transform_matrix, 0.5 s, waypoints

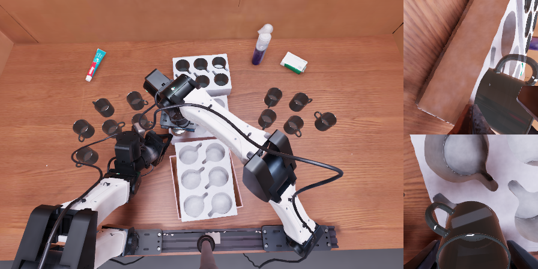R 344 95 102, 10 9 -99, -11 -99 -10, 50. L 314 131 67, 65 -54 -53, 40 -35 85, 0. Camera 64 30 795, 33 -1 -94, -2 -100 0
right matrix: 0.989 -0.109 0.103 0.344 -0.118 -0.989 0.090 0.095 0.092 -0.102 -0.991 0.102; gripper: 0.050
left matrix: 0.642 0.400 0.654 0.314 0.766 -0.349 -0.540 0.131 0.012 0.848 -0.530 0.067; gripper: 0.000

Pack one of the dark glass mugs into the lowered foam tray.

right matrix: 0.994 -0.105 0.014 0.352 -0.105 -0.994 0.001 0.100 0.014 -0.002 -1.000 0.073; gripper: 0.037
left matrix: 0.640 0.426 0.639 0.311 0.768 -0.352 -0.535 0.132 -0.003 0.833 -0.553 0.061
